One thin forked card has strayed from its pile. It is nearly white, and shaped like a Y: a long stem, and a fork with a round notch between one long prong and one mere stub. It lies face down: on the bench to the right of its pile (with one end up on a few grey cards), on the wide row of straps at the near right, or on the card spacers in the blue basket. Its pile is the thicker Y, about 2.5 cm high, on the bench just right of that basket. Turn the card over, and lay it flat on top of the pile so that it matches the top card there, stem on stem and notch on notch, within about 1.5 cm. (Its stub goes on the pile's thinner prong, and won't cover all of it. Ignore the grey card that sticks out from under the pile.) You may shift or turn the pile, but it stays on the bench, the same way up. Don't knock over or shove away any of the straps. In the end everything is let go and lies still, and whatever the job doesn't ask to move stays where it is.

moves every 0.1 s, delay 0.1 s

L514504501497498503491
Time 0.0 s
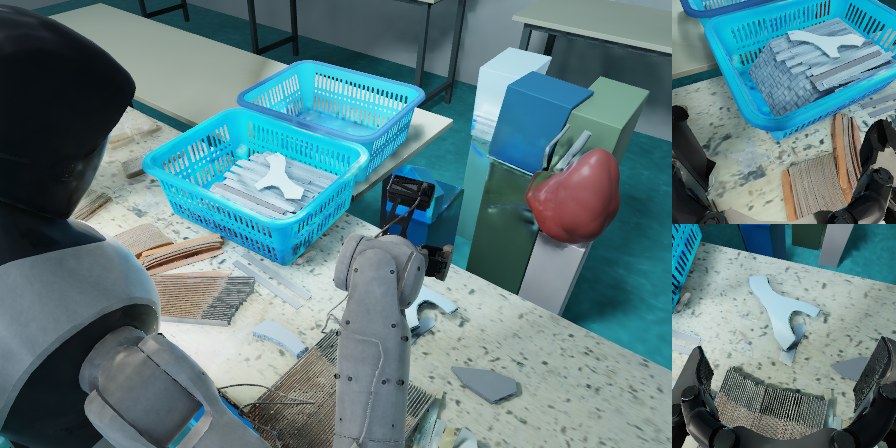C540 R534643411532554577592501461121e502653298 L364640514585525547549499413120e306684435

L529507503494497507491
L538507501494498509494e477475510
L526504500496499506500e474474503
L524510499495499507490
L530511501493497508490
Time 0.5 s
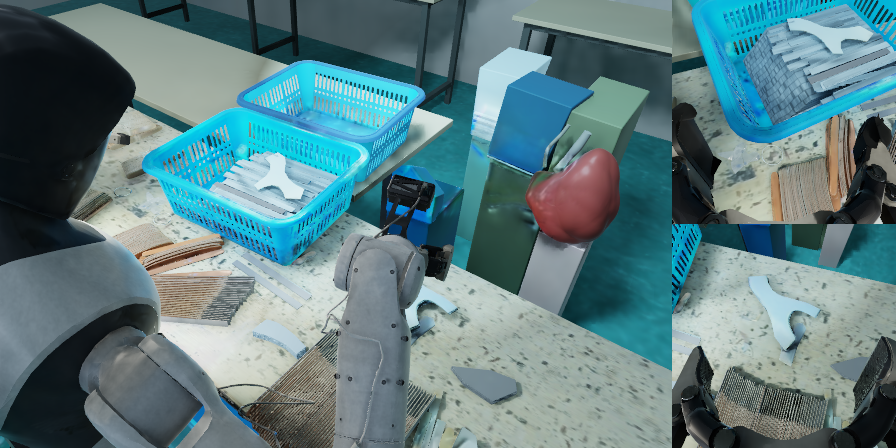C540 R534643411532554577592501461121e502653298 L376643516579537549554496416110e299675439

L537510500494497509494e484461523
L525506500497499506500e486467515
L523510500495499507490
L530510502493496508490
L535509502494497509494
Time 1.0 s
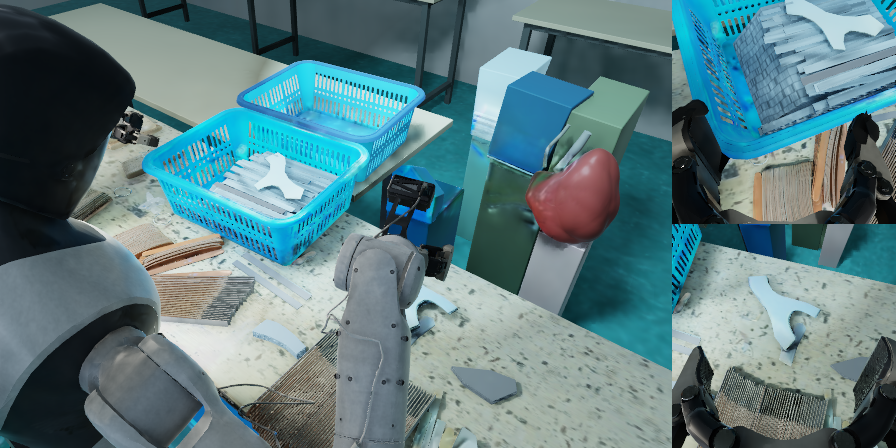C540 R534643411532554577592501461121e502653298 L391647517570551549560494420096e294658448

L523506501496499507500
L521507503496498507491
L529508504494496507491
L530510505494495510495
L527512508495495512491
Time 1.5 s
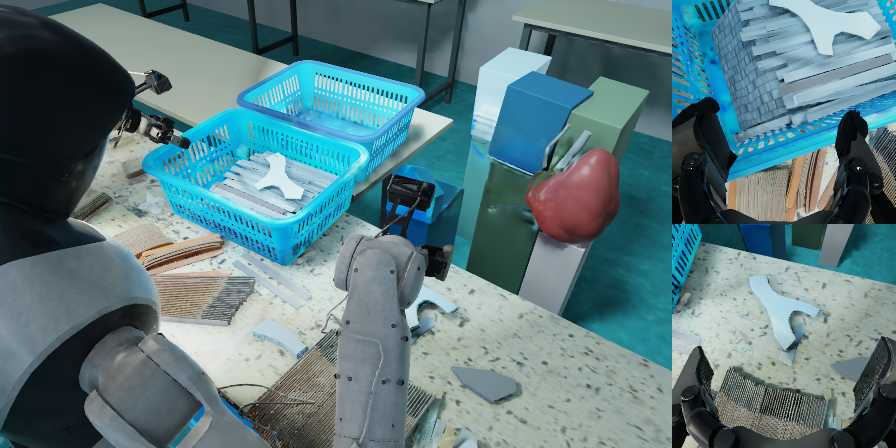C540 R534643411532554577592501461121e502653298 L407650517563564545564491424084e296623459

L530515507494496512492
L527512504495497509495
L528509504495497508493
L532509504494496508493
L525506503496498506500
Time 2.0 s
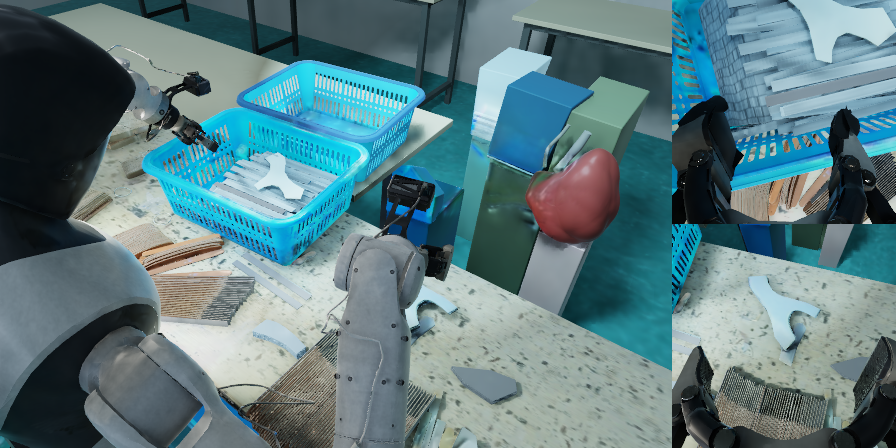C540 R534643411532554577592501461121e502653298 L422654519547578541571494430072e320591464

L525507502495498507493
L530509503494496508494
L534508504495497507491
L531509504494497507494
L528510504494497507492
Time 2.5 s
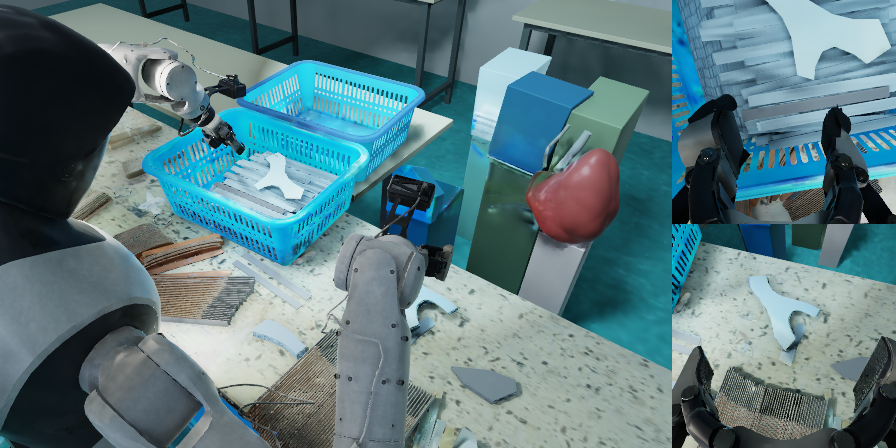C540 R534643411532554577592501461121e502653298 L436658520535587535575497434061e343586467

L527511503495497506495
L521515502496497504495
L517518502497498503500
L511520501498499503500
L509520500
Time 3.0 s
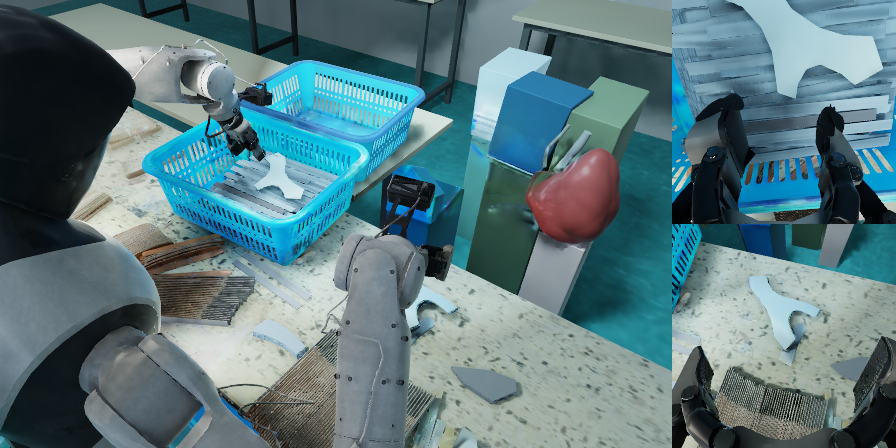C540 R534643411532554577592501461121e502653298 L447665521525592530578499438053e362590468

L505520499499499501500
L502520499
L501518499
L500517499
L500516499
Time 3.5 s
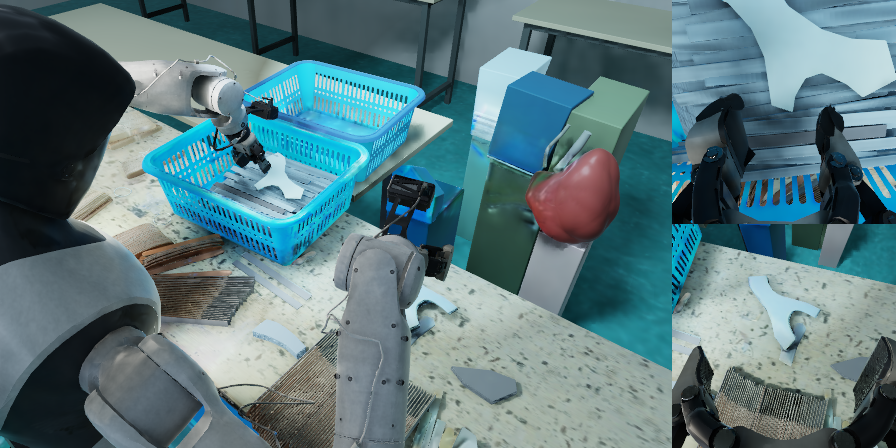C540 R534643411532554577592501461121e502653298 L449674522524592530579499439053e365594470

L500515498
L500510498
L500508499
L500508500
L500508499
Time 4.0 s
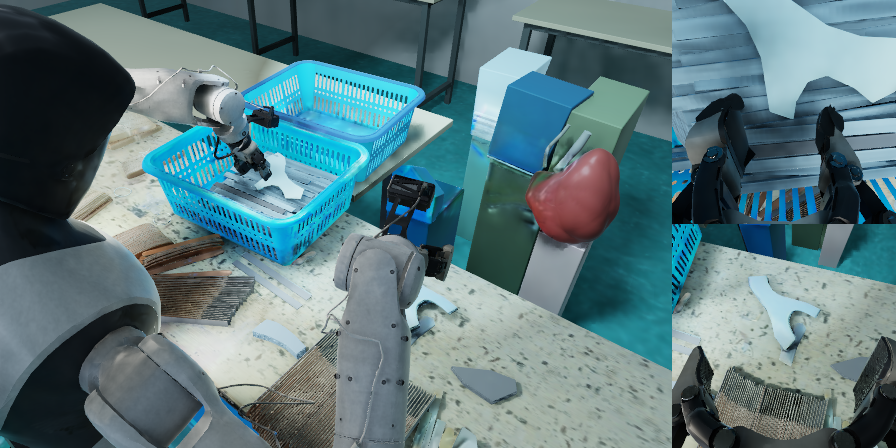C540 R534643411532554577592501461121e502653298 L449680522524593529579499439053e366597471

L500506499
L500506499
L500506499
L500507499
L500506499
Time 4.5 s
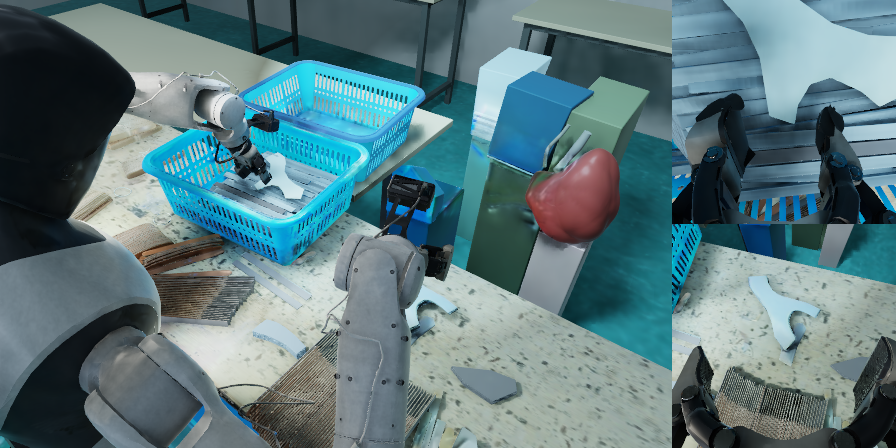C540 R534643411532554577592501461121e502653298 L449682522524593529579499439053e366598472

L500504499
L500502499
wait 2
L500503499499501501500
L500505499498501502500
L500506499499501503500
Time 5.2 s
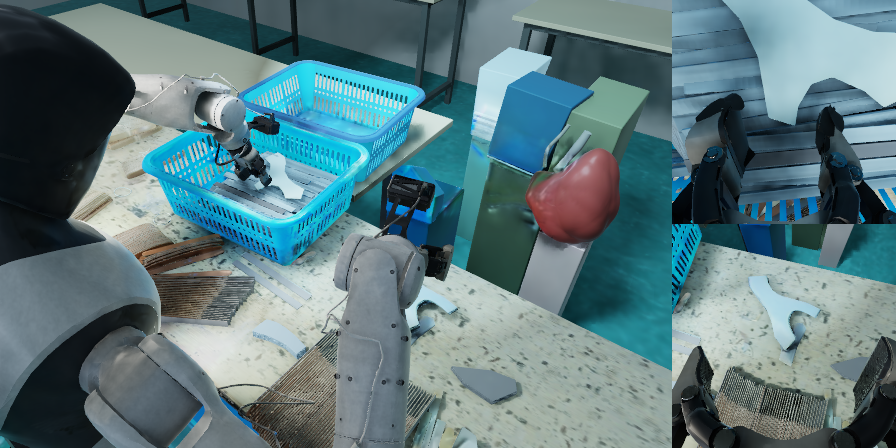C540 R534643411532554577592501461121e502653298 L449684521523593528579499438053e366598472

L499506500
L499507500
L499506501
L499505501
L499504501
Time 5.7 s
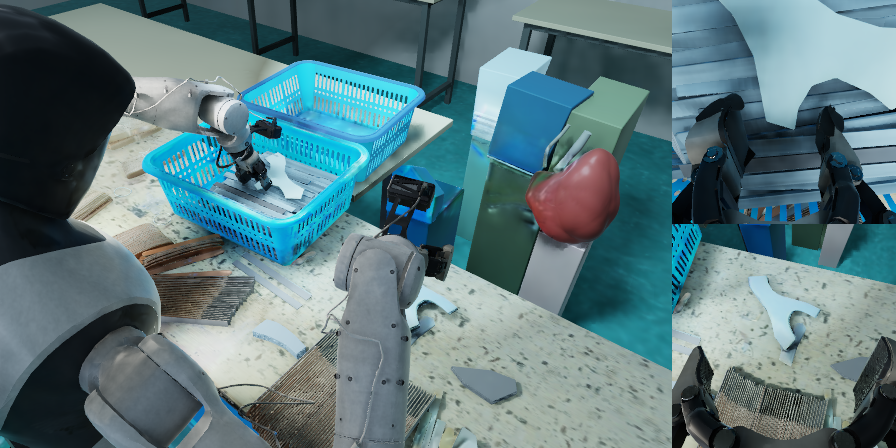C540 R534643411532554577592501461121e502653298 L449686521521594527578500438053e368600472

L500504501
L500504500
L500504500
L499503500
L499504500
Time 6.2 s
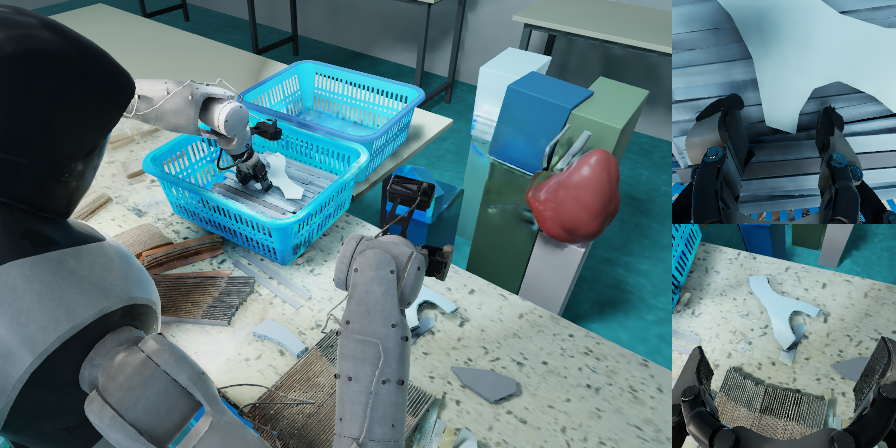C540 R534643411532554577592501461121e502653298 L449687521521594528578500438053e368600473

L499504500
L499504500
L499505499
L500500500
hold
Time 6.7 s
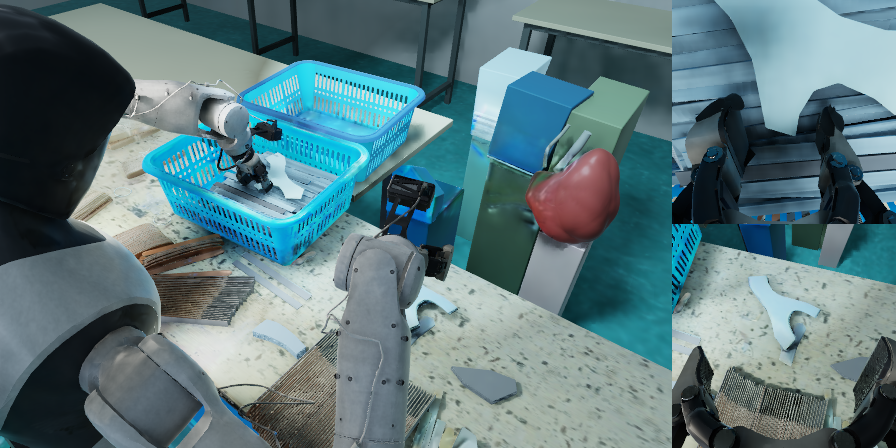C540 R534643411532554577592501461121e502653298 L449688521522594528578500438053e368601473

hold
hold
L500501500500500499471
L500501500500500499471
L499501499500500500483
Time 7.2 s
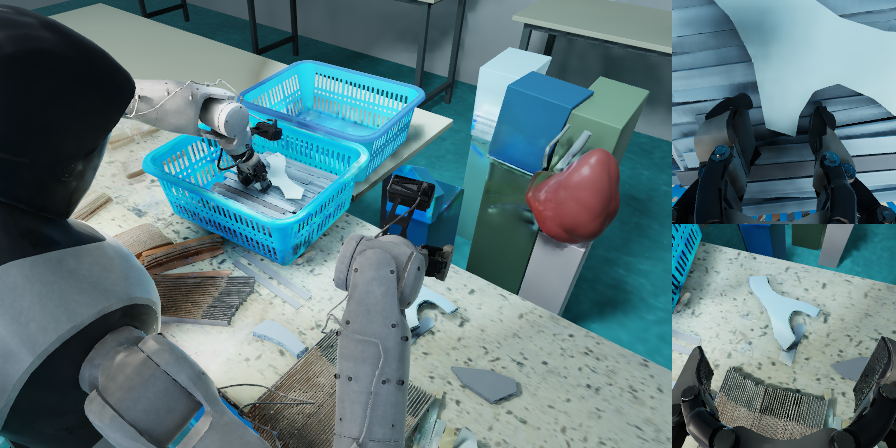C540 R534643411532554577592501461121e502653298 L449688522522593528578500438031e368600473

L500501500500500500494
L500501500500500500494
L500501500500500500494
L500501500500500500504
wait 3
L495501496500505500500
L490500492500509501500
L488501489500509501500
L489500490500509500500
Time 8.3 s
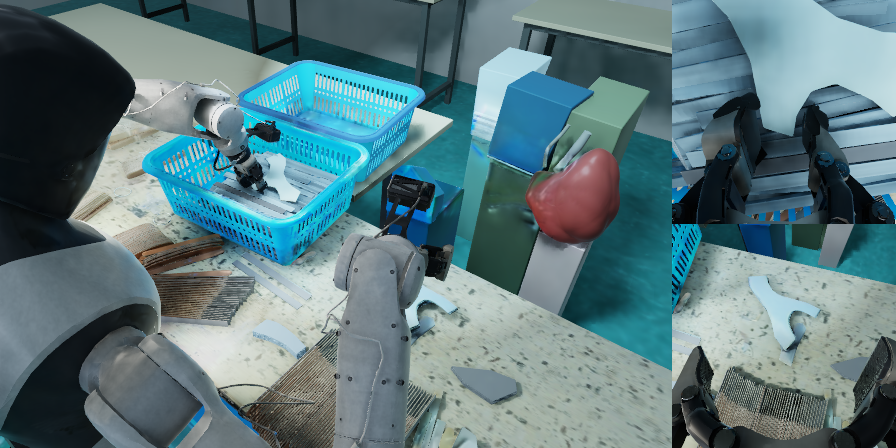C540 R534643411532554577592501461121e502653298 L447687520524593527573501431031e365599473

L489500491499509500500
L489501492499508501500
L492500495500505501500
L493501496500504501500
L494501496500504500500
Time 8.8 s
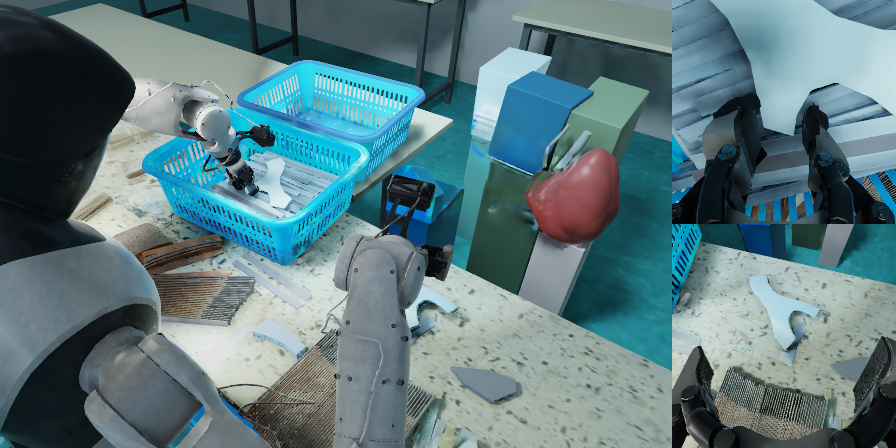C540 R534643411532554577592501461121e502653298 L443687516528593523563501422031e359597473

L494500496499504500500
L495500497
L495500497500502501500
L495501496500504501500
L494501496500504500500
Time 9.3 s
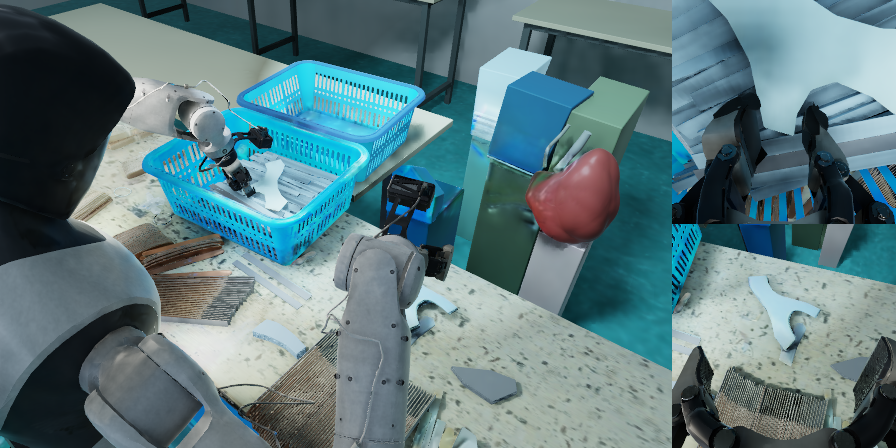C540 R534643411532554577592501461121e502653298 L441687515529593521558501418031e357597474

L495501497
L497501498
L498501499
L498501499
L498500499
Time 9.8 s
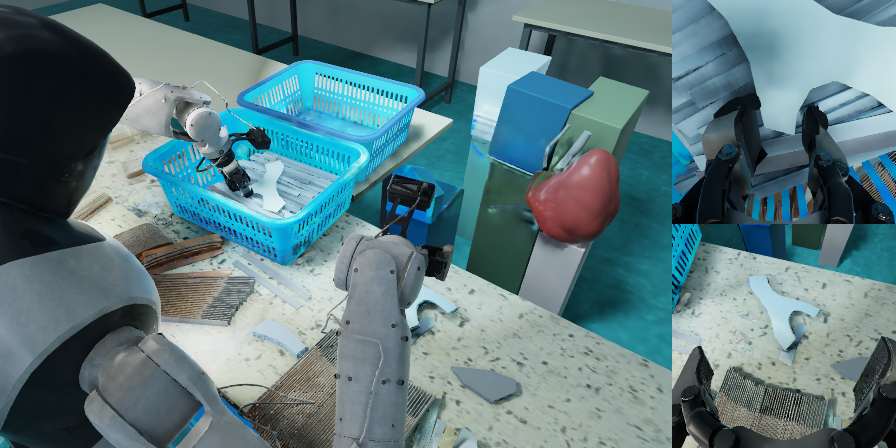C540 R534643411532554577592501461121e502653298 L440687514530593521556501417030e355596474

L500500500
hold
hold
hold
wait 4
L500500500500500499514
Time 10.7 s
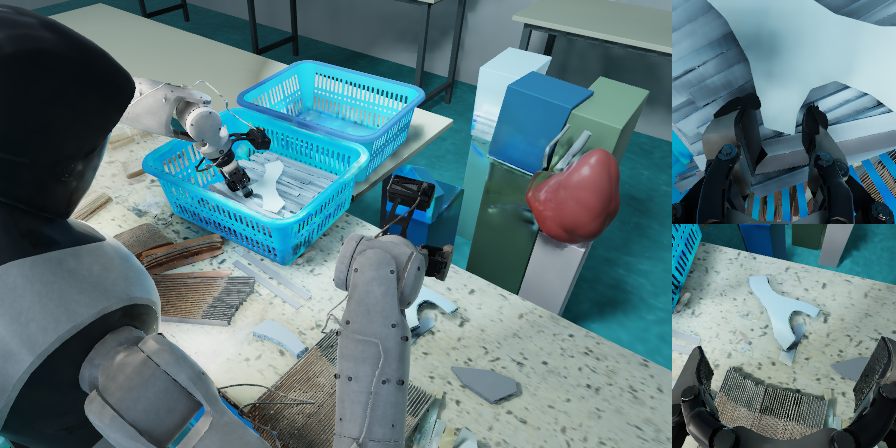C540 R534643411532554577592501461121e502653298 L440687514529593520556501417030e355596474

L500500500500500499508
hold
hold
hold
hold
L501490501500498500512
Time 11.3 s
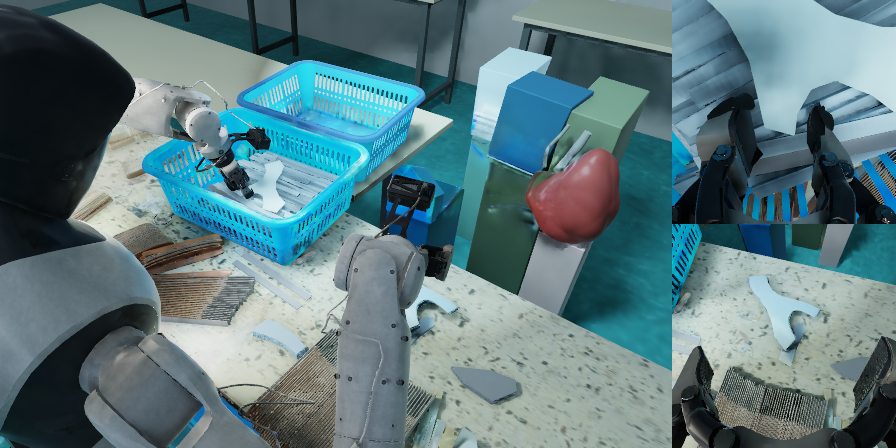C540 R534643411532554577592501461121e502653298 L440688514530593520556500417039e355596474

L502480503500497500512
L510481511501491499510
L515488517502484498500
L515495517501483499500
L514497517500484499500
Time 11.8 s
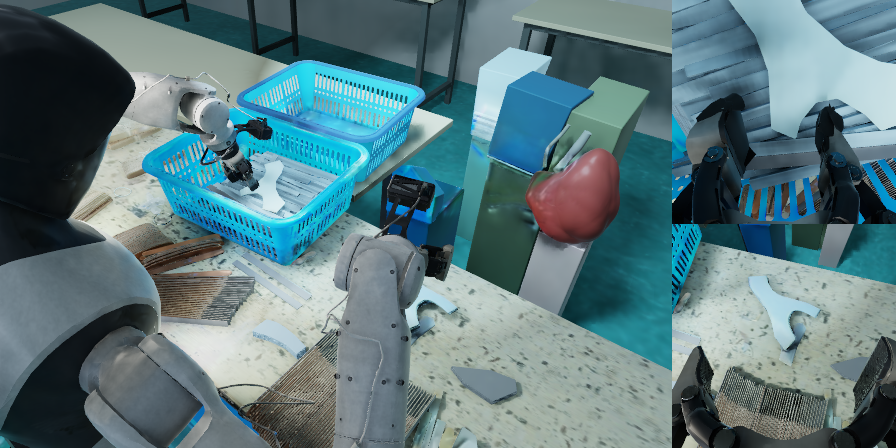C540 R534643411532554577592501461121e502653298 L443683518525594525569501428052e359596473

L514496516501485499500
L513496515501486499500
L513496514500487499505
L512497514500487499505
L512497513501488499505
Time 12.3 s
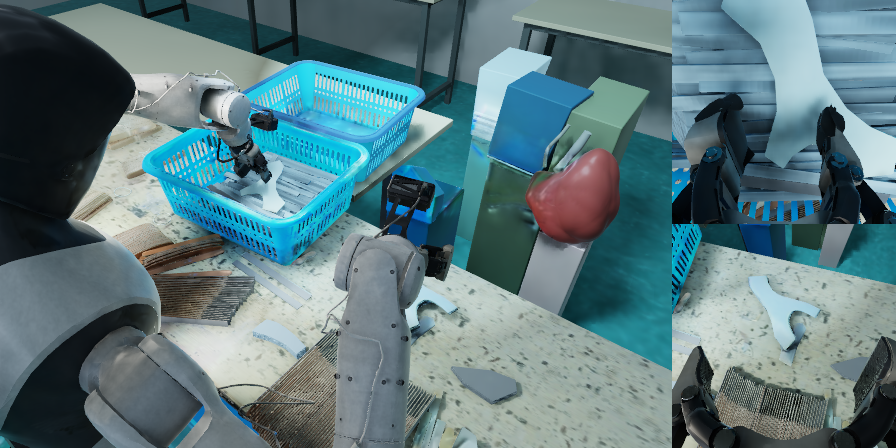C540 R534643411532554577592501461121e502653298 L448683525517594530586501449055e370600472

L511496512501489499500
L510496511501489498500
L509497511501490498500
L507497507500495499500
L506497506500495499500
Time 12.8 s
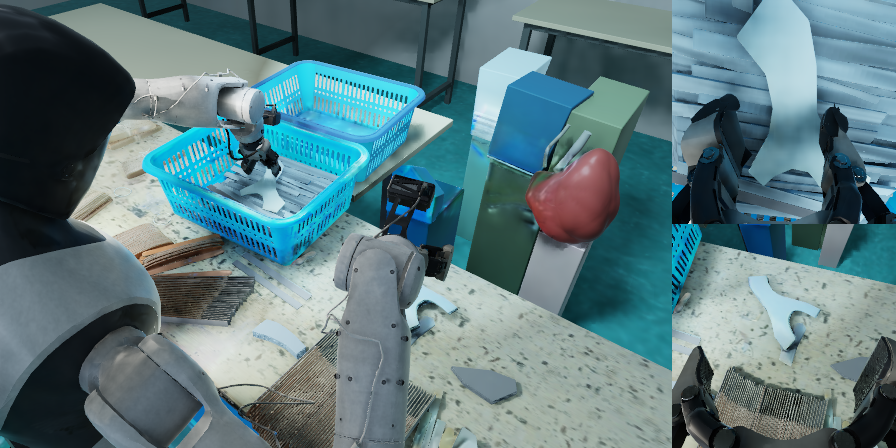C540 R534643411532554577592501461121e502653298 L452683530512593534594500466059e378605471

L505496507501494499500
L505497506500495499500
L504497505500497499500
L503497506501496499500
L504497506501495500500
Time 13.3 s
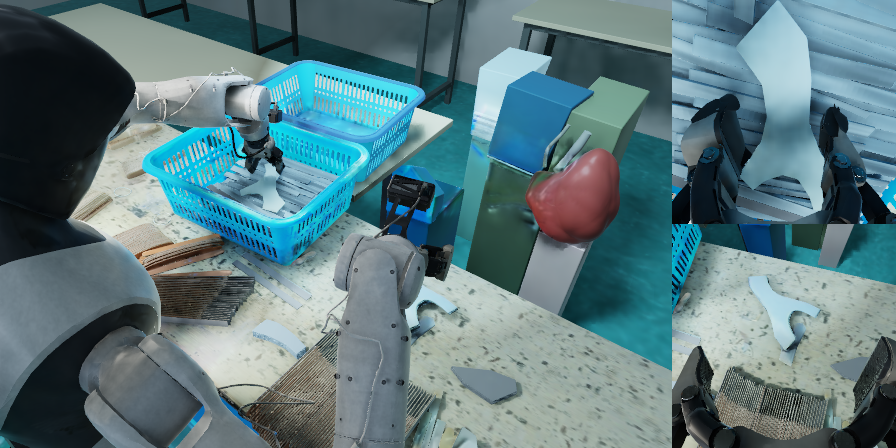C540 R534643411532554577592501461121e502653298 L454682532510593534596500473059e382608469

L505498506500495500500e514504493
L503498505501497499500
L500496506
L500496503
L501496502
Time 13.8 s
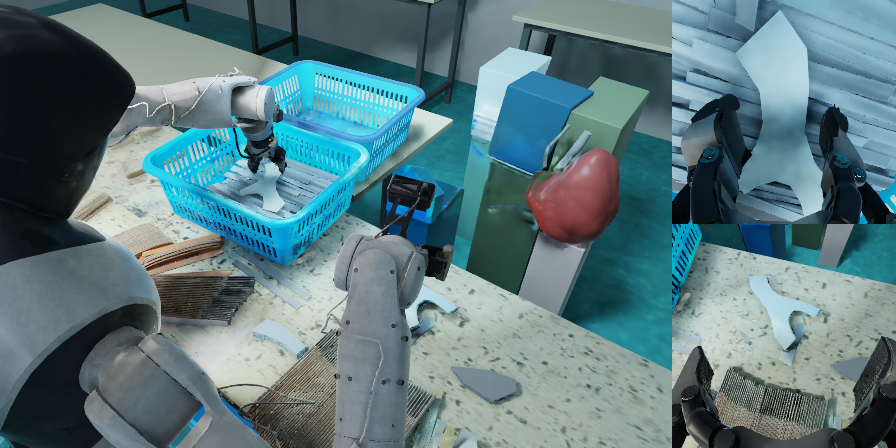C540 R534643411532554577592501461121e502653298 L455683533508593535598500478059e386610468

L501496502
L501496502
L501496502
L500498501
hold
hold
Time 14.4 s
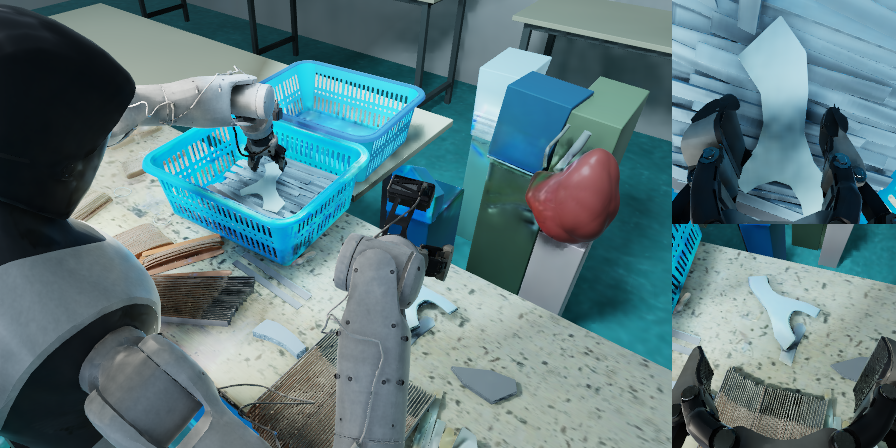C540 R534643411532554577592501461121e502653298 L455682534508593535598499478059e386610468

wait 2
L501502500
L501504501
L501506501
L501507501
L501505501
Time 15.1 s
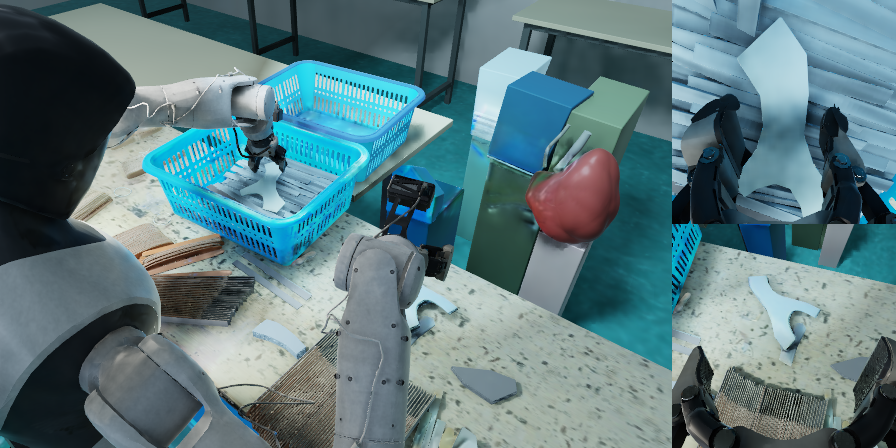C540 R534643411532554577592501461121e502653298 L455683535508593535598499478059e386610468

L501505500
L500506500
L500507499
L500506499
L499506500e504501497
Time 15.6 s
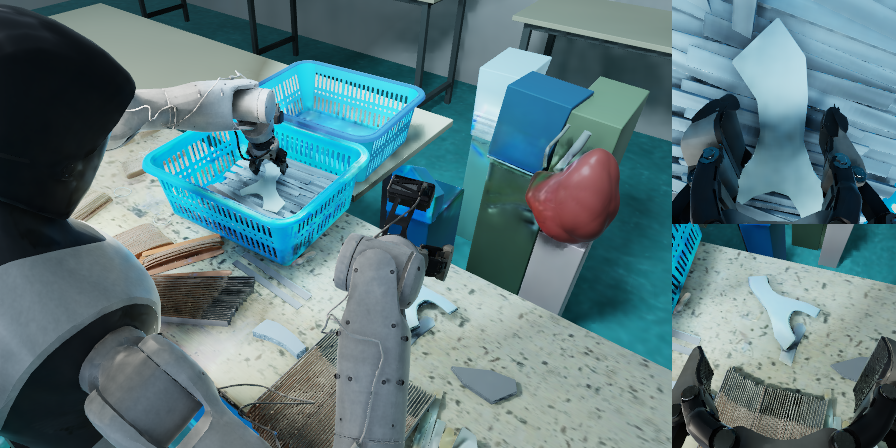C540 R534643411532554577592501461121e502653298 L456685535509593536598499478059e387612468

L500505500e505500497
L498502503
L499502502
L499502501
L499503500
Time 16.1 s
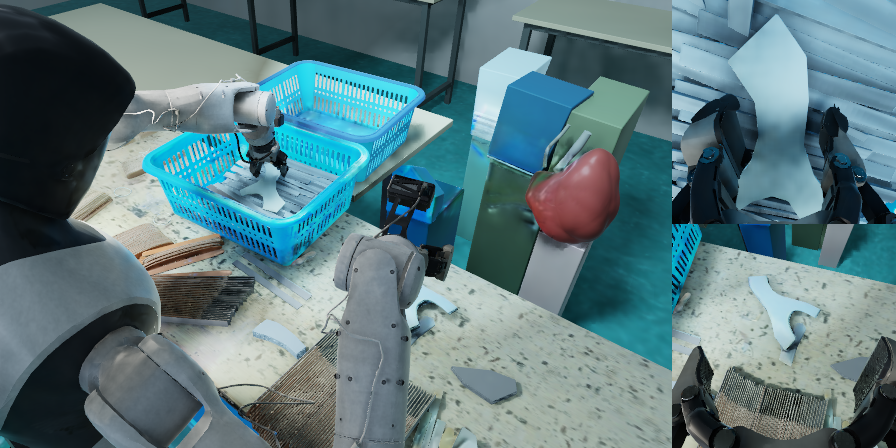C540 R534643411532554577592501461121e502653298 L456687535509593535598499478059e388612467

L499504500
L499504501
L499505500
L500503500500500500469
L500502500500500500469
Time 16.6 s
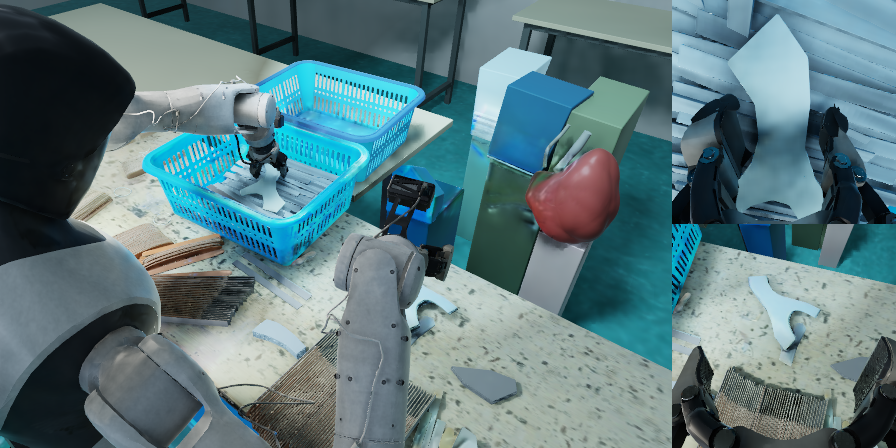C540 R534643411532554577592501461121e502653298 L456688535509593536598499478053e388612467

L500503499499500501481
L500502499499500501485
L499502499500500500485
L499502500500500500485
L500500500
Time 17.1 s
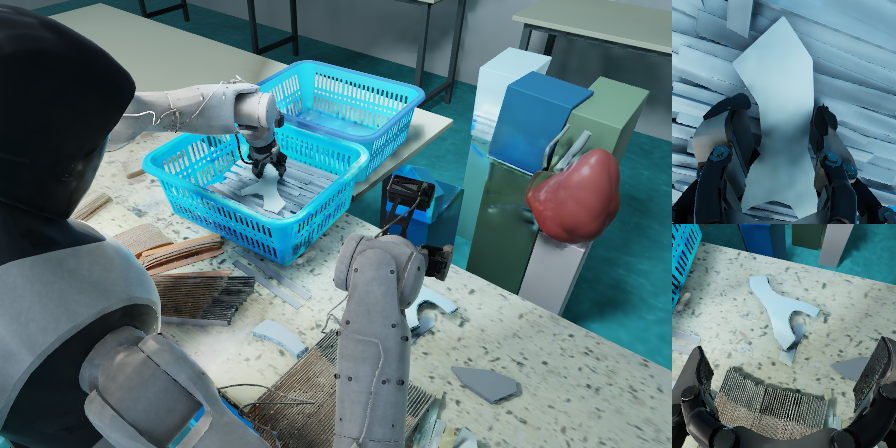C540 R534643411532554577592501461121e502653298 L456687535509593536598499479044e388612467

hold
hold
L499501501
L499502500
hold
hold
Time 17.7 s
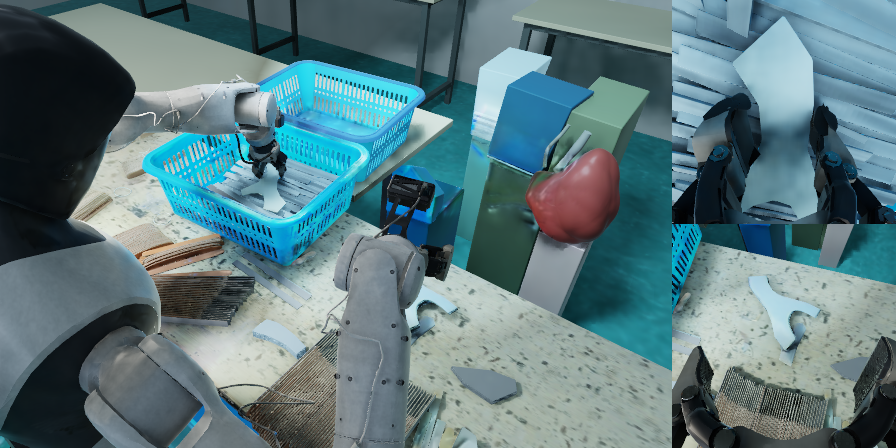C540 R534643411532554577592501461121e502652299 L456687535508593535598499479044e388612467

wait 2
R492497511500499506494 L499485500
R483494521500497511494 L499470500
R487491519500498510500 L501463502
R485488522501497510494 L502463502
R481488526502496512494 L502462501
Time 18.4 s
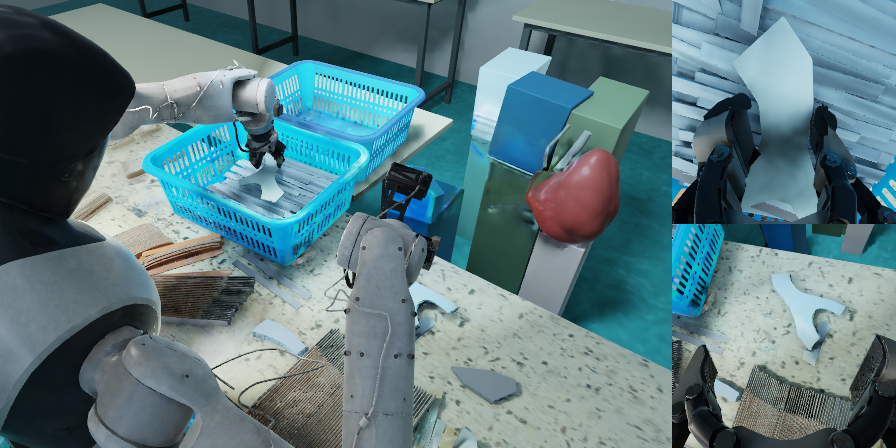C540 R528642418522559578592514464114e506648304 L455678534508594534598500479037e388608466

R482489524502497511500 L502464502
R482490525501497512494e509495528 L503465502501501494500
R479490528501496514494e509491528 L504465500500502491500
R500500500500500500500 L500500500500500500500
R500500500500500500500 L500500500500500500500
